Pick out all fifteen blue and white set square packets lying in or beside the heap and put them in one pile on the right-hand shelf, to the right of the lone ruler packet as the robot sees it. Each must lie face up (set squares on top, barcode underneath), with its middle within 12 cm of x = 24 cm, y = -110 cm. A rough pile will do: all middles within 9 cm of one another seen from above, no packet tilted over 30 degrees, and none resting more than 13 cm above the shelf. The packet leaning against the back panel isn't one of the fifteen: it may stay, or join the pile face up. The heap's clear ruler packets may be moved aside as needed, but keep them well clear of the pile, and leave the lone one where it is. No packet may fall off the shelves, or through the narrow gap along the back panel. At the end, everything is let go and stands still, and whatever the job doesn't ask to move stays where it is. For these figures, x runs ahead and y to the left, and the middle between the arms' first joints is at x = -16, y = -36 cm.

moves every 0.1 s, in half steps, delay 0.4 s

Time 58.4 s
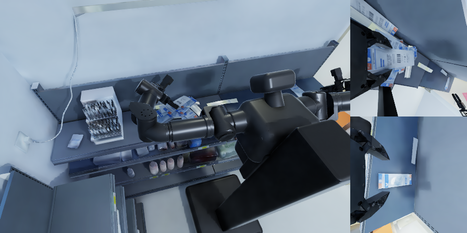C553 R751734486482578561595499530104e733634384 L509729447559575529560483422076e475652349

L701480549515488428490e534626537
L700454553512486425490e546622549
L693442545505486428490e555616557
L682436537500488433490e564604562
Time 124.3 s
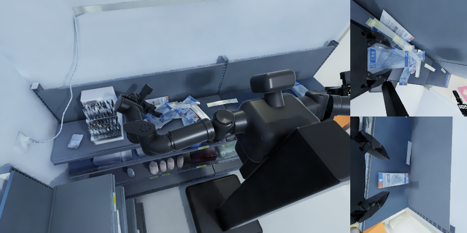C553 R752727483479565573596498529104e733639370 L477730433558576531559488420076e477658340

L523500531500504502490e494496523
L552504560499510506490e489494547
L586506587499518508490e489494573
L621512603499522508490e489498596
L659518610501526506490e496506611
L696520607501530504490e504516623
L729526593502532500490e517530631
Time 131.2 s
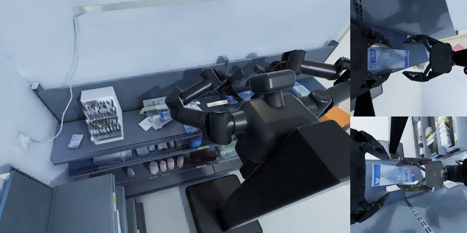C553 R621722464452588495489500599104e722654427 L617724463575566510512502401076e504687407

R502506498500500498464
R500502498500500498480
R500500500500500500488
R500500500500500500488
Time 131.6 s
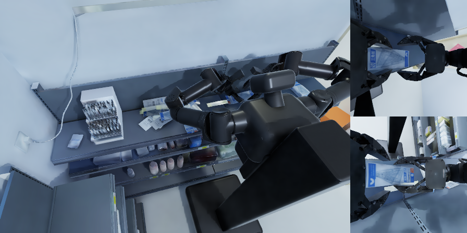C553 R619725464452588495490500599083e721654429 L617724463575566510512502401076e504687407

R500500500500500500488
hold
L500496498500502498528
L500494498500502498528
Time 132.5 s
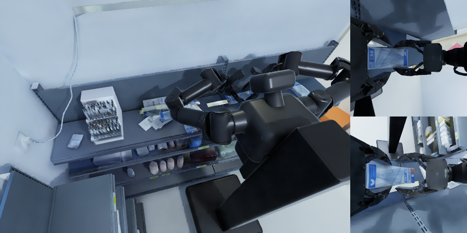C553 R619725463453588495489500599076e721654428 L617724462575565509510501401101e504686407

R572440519 L463406501
R546460516 L474438508
R515484509 L488478510
L493502505
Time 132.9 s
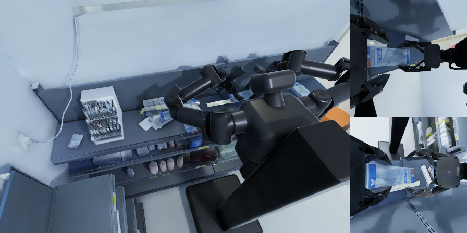C553 R627720465453588494489501599076e724653424 L614714461575565508510500401103e502683408

L495502503
L495502503
L495502505
L495502505
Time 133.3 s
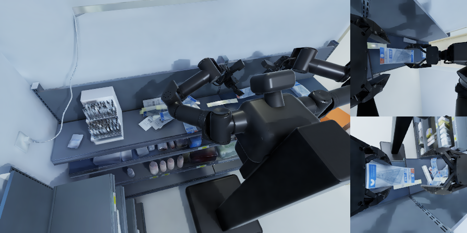C553 R633715467453588495490500599076e727652418 L612706461575565509511501401103e500678408

L497502504
hold
hold
hold
R505504505498504502490e503502494
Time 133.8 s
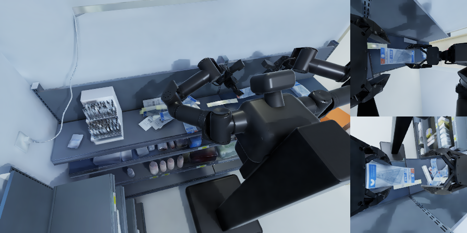C553 R633715467453588495490500599076e727652418 L611706462575566509511502401103e500678408

R519516518492514509490e509504481
R543534540487532518490e517508462
R578554563482550523490e524506445
R621570581479566525490e524502433
R674580593484580521490e524494423
R733584591491592515490e522484414
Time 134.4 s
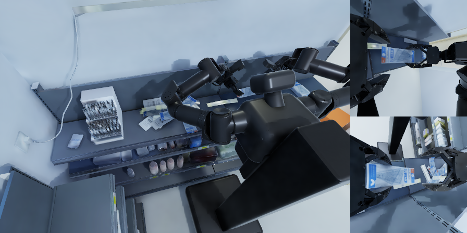C553 R636716470446584496499504600076e729652414 L611706462575566509511502401103e500678408

R789578575497598506490e516474413
R695552534498558500490e507482450
R711538514501556492490e504478456
R765520510510570488490e501470447
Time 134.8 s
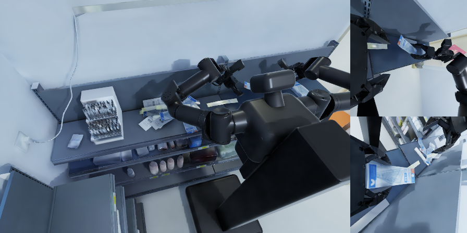C553 R666729489435573521547517586076e733651401 L611706462575566509511502401103e500678408

R717522493505552485490e501476460
R682508474504542487490e498478469
R681490476509542485490e497476473
R671492466503536482490e496478475
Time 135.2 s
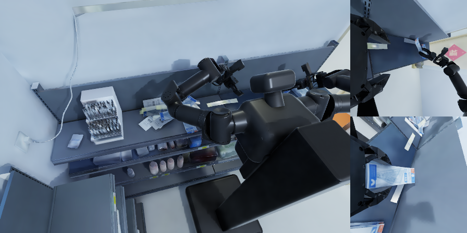C553 R715735497455572553583512554076e735647390 L611706462575566509511502401103e500678408

R568498482499514492490e499492492
R515502497
R504504499
R504504499
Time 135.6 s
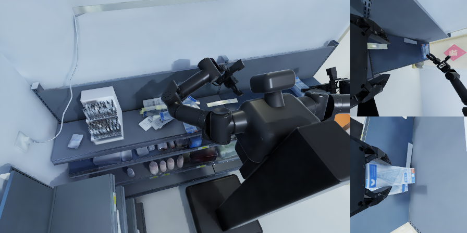C553 R749734491478573565595502530076e735643383 L611706462575566509511502401103e500678408

R504502499
R504502499
R504502499
hold
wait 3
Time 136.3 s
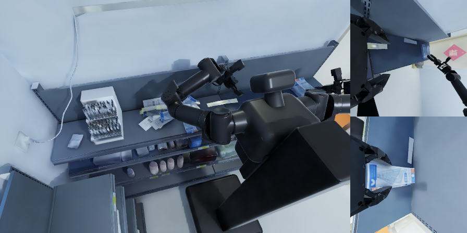C553 R750734491479573565596501529076e734642382 L611706462575566509511502401103e500678408

L489502504e493498495
L462510518502498500500e477490482
L420522536504496503500e456480462
L376536546503494509500e441470445
L334546543502494513500e432462427
L300550529503494517500e429458410
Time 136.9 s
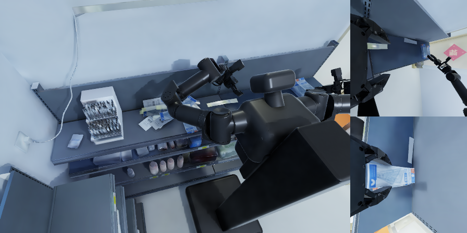C553 R751735491480573565596501529076e734642382 L609707463575565510511502401103e498677405

L271554507502496521500e432454394
L261554475498498524500e441454388
L260554446493498527500e453456388
L278546423491500527500e467462392
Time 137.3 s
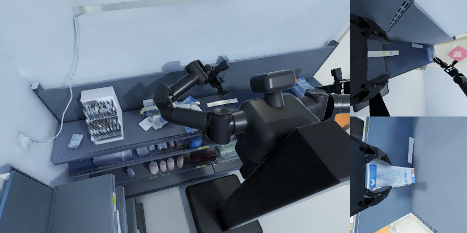C553 R751735491480573565596501529076e734642382 L580715470570570512512506401103e487671393

L310536415490500523500e477470404
L356526421491500517500e487478425
L412516445492500509500e494486452
L464504477e497494481
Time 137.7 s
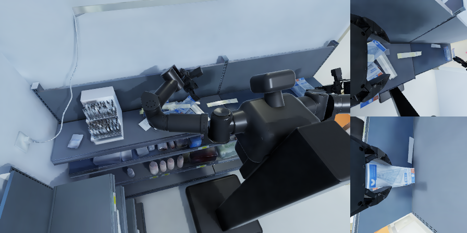C553 R751735491480573565596501529076e734642382 L534726460556582508508504400103e477664373

L491498494
hold
hold
hold
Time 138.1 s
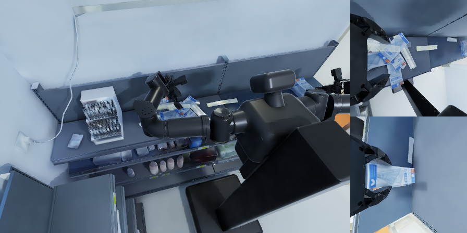C553 R751735491480573565596501529076e734642382 L515730449550586504508500400103e475660362

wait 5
L497508508500500500460
L495516517500500500460
L494524521500500500460
L496526520500500500469
L494526519500500498484
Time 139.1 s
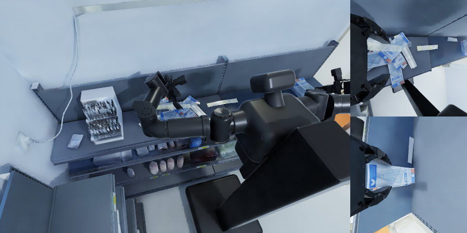C553 R751735491480573565596501529076e734642382 L514729450550586504508500400098e475661363

L496524520498500498492
R501502504 L496526520
R501506508 L498526520
R500508510 L496526520
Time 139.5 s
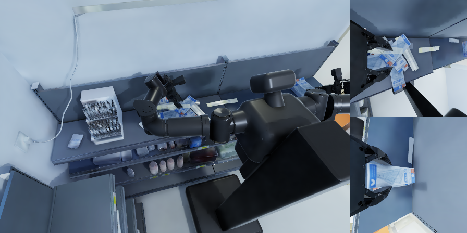C553 R751735491480573565596501529076e735642382 L513733454550586504507501400053e476662366

R503508509 L496524520
R504510513 L496526520
R503512517 L497528518
R501514518 L499530518
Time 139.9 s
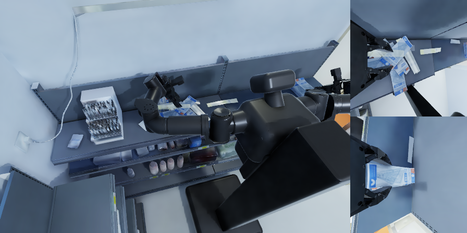C553 R751736492480574565596501529076e735643383 L511738458551586504508500400051e477664371

R503514519 L499528518
R503516519 L500526512
R502516521 L501526508
R502518521 L501526508
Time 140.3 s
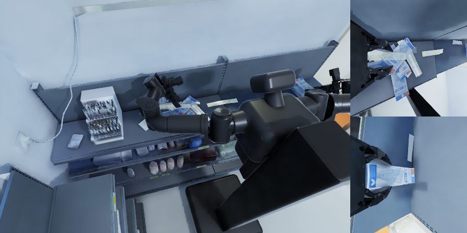C553 R752738495480574565596501529076e735645387 L510742461551586504508500400051e478666375

R501512514 L503520505
R500514512 L504518503
R501518514 L502522500
R500524510 L502520500
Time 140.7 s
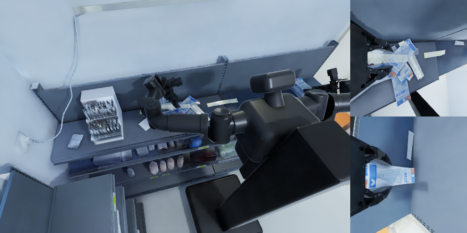C553 R753741499480574565596501529076e735648391 L510746463551586504508500400051e479668378

R499524504 L502514498
R500520498 L505508495500500500492
R500516498 L506508491500500500492
R500506498500500502529 L503508486500500500470
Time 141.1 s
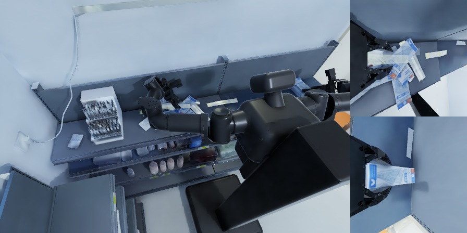C553 R753745502480573565596501529076e735650395 L510749464551586504508500400051e479669379

R498500498500500502529 L499508486498500500473
R500498498500500500524 L500508490498500500481
R500496498500500500511 L499508492498498500484
R498488500 L499500494498498500484
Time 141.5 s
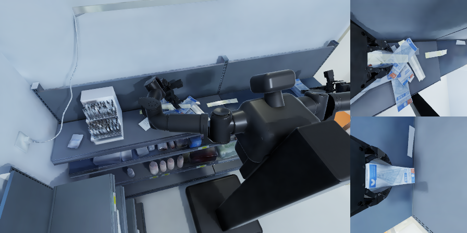C553 R753747502479573565596501529079e734651396 L511749463551586505507501400039e479669378

R498480500 L499490494498500500484
R496462497 L499470494
R497448495 L500450498
R490432476 L503434482
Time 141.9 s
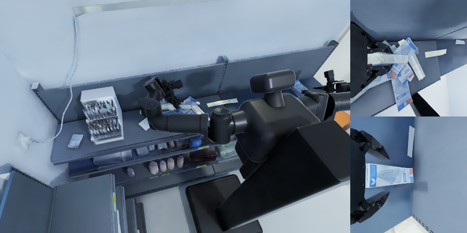C553 R753747502480573565596501529104e734651396 L511749462551586505507501400036e479669377

R486424455 L509428463
R485422438 L509426451
R484424434 L510426447
R489456459 L504454466
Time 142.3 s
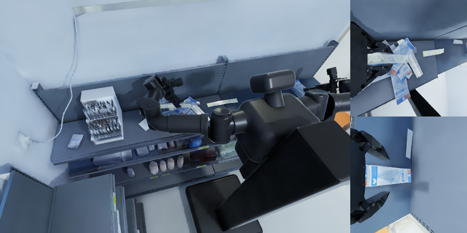C553 R753738500479574565596501529104e734646389 L512741460552586503507500400036e477666373

R495484485 L498484489
R492500497
R496500497
R496500497
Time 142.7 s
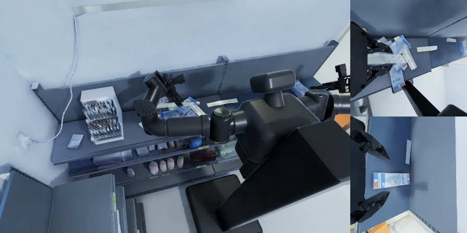C553 R751724489480573565596501528104e734639377 L513728451551586504507501400036e475661364

R496500497
hold
hold
hold
L511502508e501502506
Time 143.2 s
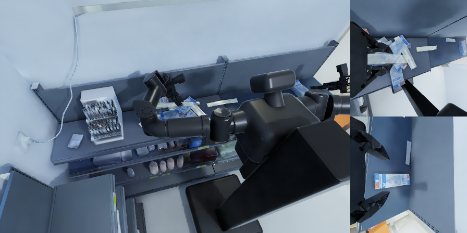C553 R750724488480573565596501529104e733638376 L513728451551586504507501400036e475660363

L537504529501496496490e502506523
L577508557504492491490e506514544
L615512574506490487490e513522563
L645518577504490487490e520528581
L670526574502490488490e529532595
L686530562500492490490e542538603
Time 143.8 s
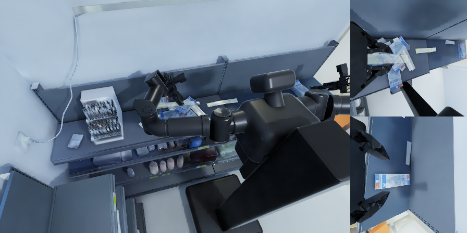C553 R750724488479573565596501529104e733638376 L520729457554584507512501401036e476662368

L694534539496494491490e552540605
L692538517494494497490e563540603
L684540493493496503490e572540596
L672536472495502507490e578538587
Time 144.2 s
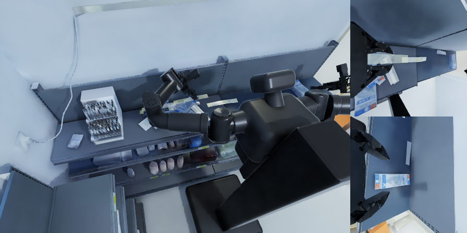C553 R750724488479573565596501529104e733638376 L550734472559580515523502403036e482667384

L650530456496506509490e578534575
L627524450498508512490e572528562
L600518451498508510490e564522548
L575510459501508508490e551518534
